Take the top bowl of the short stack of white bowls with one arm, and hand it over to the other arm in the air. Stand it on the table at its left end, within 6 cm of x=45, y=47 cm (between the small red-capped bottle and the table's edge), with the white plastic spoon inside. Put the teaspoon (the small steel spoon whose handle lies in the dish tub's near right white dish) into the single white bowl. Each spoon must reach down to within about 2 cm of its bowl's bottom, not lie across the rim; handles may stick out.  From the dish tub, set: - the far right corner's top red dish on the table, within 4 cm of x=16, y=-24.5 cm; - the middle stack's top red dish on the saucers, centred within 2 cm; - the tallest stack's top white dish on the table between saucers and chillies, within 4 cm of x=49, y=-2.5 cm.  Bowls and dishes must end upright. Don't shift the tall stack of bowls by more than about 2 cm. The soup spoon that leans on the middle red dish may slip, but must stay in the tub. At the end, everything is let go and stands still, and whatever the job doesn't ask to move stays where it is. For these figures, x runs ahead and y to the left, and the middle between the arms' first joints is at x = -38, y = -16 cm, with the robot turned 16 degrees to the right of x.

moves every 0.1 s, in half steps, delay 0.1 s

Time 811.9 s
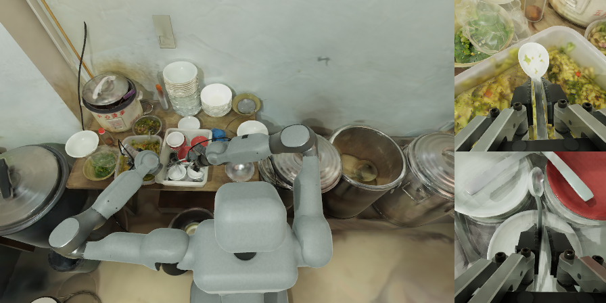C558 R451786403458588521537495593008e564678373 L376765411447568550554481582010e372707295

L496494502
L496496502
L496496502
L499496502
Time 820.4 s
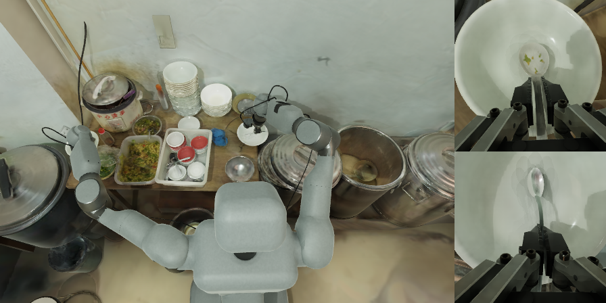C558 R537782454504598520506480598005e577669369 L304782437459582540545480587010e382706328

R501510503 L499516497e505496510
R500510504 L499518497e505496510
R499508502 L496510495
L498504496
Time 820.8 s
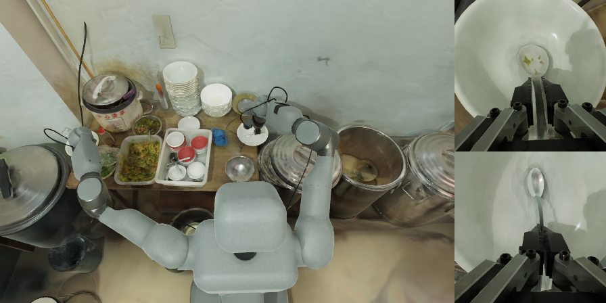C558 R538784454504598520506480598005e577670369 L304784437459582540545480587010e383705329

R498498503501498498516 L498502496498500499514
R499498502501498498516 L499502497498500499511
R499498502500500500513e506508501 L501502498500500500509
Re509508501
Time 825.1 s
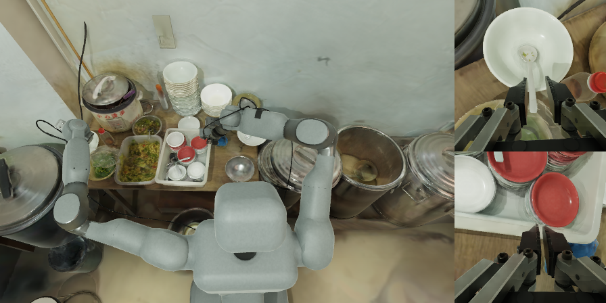C558 R472760425466591522495475597008e572659365 L315760429459582539545481587019e375696312

R465518493501498503500
R475510494
R484512500
R486516503 Le500488500
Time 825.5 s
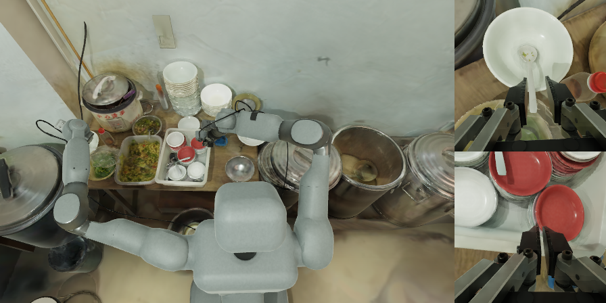C558 R467763424465591522495475597008e569662366 L315760429459582539545481587019e375696312

R489516503 Le500488500
R491514504
R492512505
R492514505
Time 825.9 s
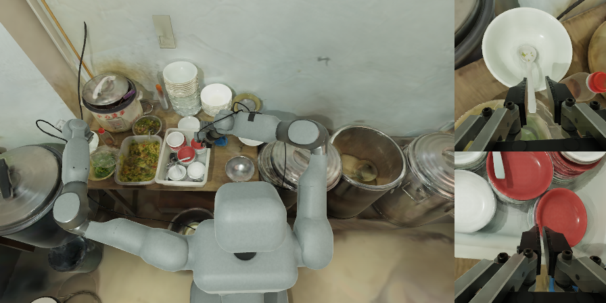C558 R465766424464591522495475597008e567664367 L315760429459582540545481587019e375695312

R494514506
R496510502
R499506502
hold
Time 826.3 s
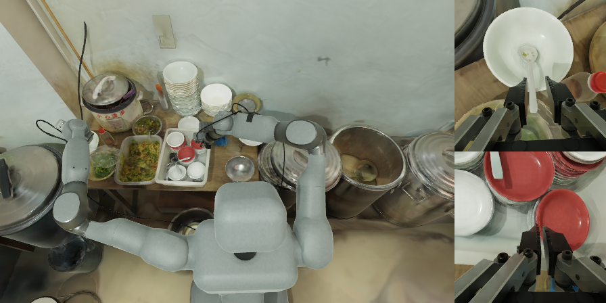C558 R464768425464591522495475597008e566665368 L315760429459582539545481587019e375695312

hold
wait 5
R495510501499498502500
R490520505
R490526505
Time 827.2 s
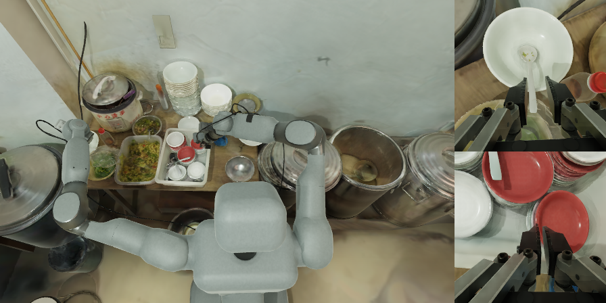C558 R463769425463590522494474597008e566666369 L315760429459582539545481587019e375695312

R491522504
R492518505497502501500
R494516506e499524509
R494514506e501524510
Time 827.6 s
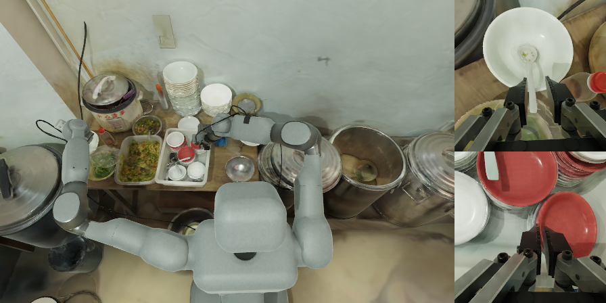C558 R461774426463591521494475597008e564669370 L315760429459582539545481587019e375695312

R492512502
R493510503
R493510500
R496504500499500502492
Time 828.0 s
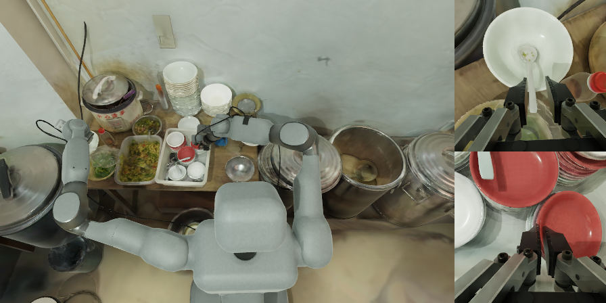C558 R460776427463591520495476597008e563673371 L315760429459582539545481587019e375695312

R499500502499500502493
hold
hold
hold
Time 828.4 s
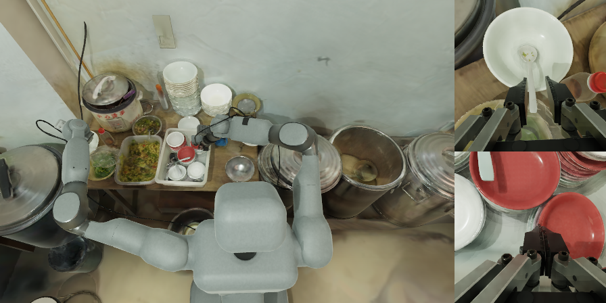C558 R460777427463591520495476597004e563673371 L315760429459582539545481587019e375695312

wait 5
R500490500
R500480500
R500454496
R501434491
R500434488
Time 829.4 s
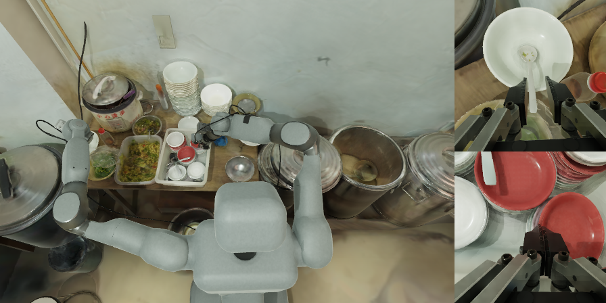C558 R460771426463591519495477597004e564671370 L315760429459582539545481587019e375695312

R502446485
R503472488
R499488495
hold
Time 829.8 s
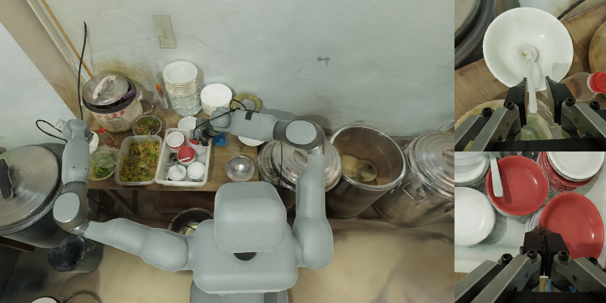C558 R460763424462590520495476597004e566665368 L315760429459582539545481587019e375695312

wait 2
R509500496501504498498 L510500499499504502500
R515500495503510499498 L518498497498510503500
R530498493503522502498 L535496496498522508500
R542498488503530502498 L548496494495532511500
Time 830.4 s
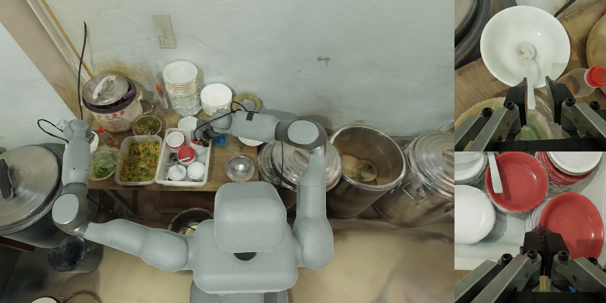C558 R462763424464590523501475597004e568664368 L317760429460582541550482585019e375695310

R549500481503532502498e541476483 L561496492494538513500
R550500476503534502498e531468479 L567494494494538513500
R556506480504536500498 L568494492494538513500
R557512479504536500498 L569494495494540513500
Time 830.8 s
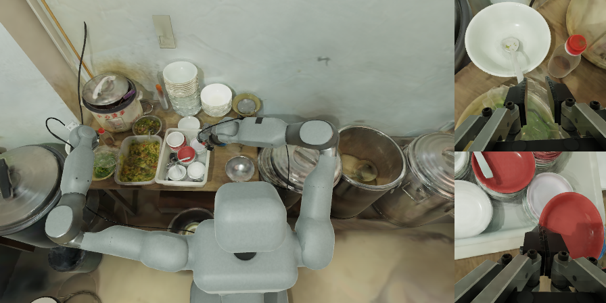C558 R472762422469589535527473592004e576661365 L328758428463580548571491570019e373695301

R550518472504534500498e511478486 L565494493494540513500
R546524467503534502498e496470484 L565494490494538513500
R544532478505530499498 L564492487493540515500
R537542481503524499498 L568492485492544516500e510424468
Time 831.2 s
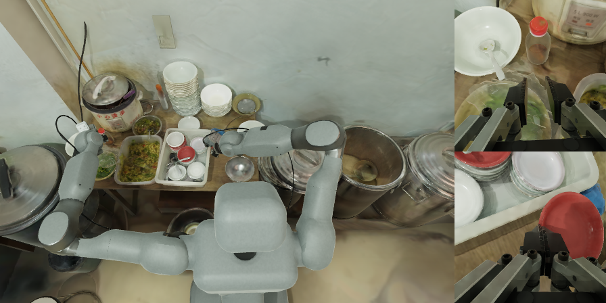C558 R482766418478587545551471581004e579659363 L340757428470578554587499550019e372691294

R517560484500514500498 L569492483492544516500e510432471
R506576487498506499498 L565492481492542516500e510442471
R501556491 L539498486497524510500
R502548497 L538498491497524510500
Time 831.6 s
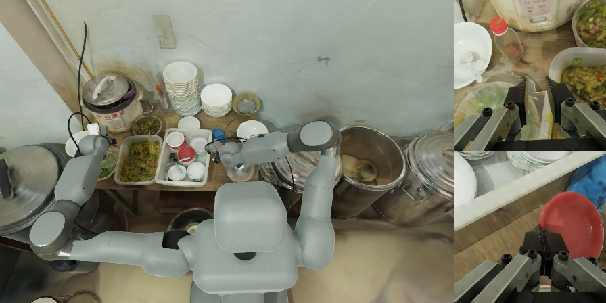C558 R484777415482587546558471576004e576663366 L353755426477578558596510524019e374679290

R498552503 L552498492495532511500e509466489
R501556498e496552521 L565494490494538513500e514448492
R501542498e503548518 L560492490493538515500
R500524500 L561498488493536515500
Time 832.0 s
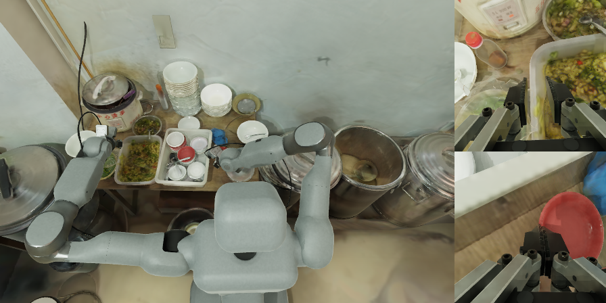C558 R484786415483587547558470576004e575669369 L363754425485578561598519501019e376672288

R500514500 L560496490494536513500e526438504
R501506503 L563496489494538513500e530430509
R502502504 L557496488492538516500
R502500504503502499514e507514504 L562500486493538515500
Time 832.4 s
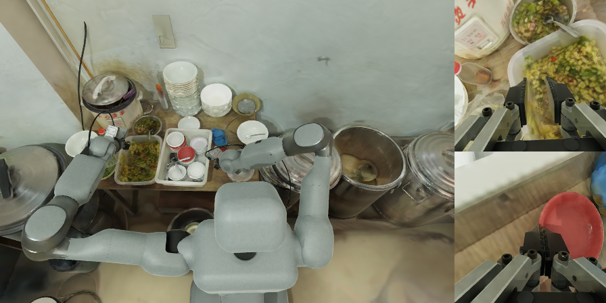C558 R484788414483587546558471576004e575673370 L376752423493579561592528474019e380662288

R502500501503502499509e507514504 L560496490494536513500
R499502497500500500506 L561498488494536513500
L562496491494538513500
L565498490494538513500
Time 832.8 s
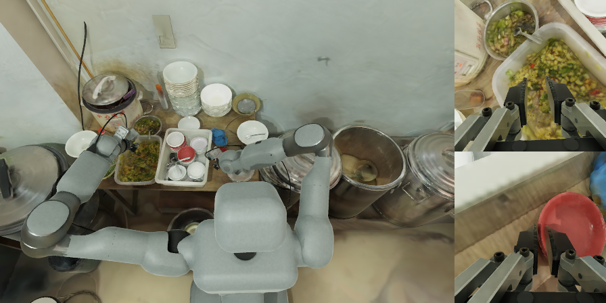C558 R484788415483587547558470576013e576674371 L388751421502581559579535450019e384656289

L561496492493538515500
L562498493493538515500e500500512
L562502498496538514500e494512513
L567510505495536511490
